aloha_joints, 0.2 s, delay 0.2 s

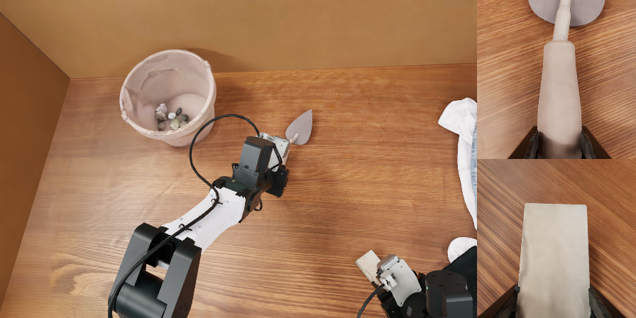R joints 9 55 8 -6 -19 -24, 206 -157 30, 50 41 -76, 64 -77 0, 38. L joints -19 117 66 -5 4 0, 449 80 26, 52 -26 -82, -36 -93 7, 27. Camera 149 0 850, 36 20 -91, 9 -98 -18
[-0.331, 2.036, 1.156, -0.080, 0.068, -0.006, 0.29, 0.161, 0.956, 0.134, -0.102, -0.331, -0.411, 0.40]

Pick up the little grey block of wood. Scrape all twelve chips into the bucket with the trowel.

[-0.336, 2.044, 1.150, -0.058, 0.059, 0.000, 0.17, 0.161, 0.956, 0.134, -0.102, -0.331, -0.411, 0.00]
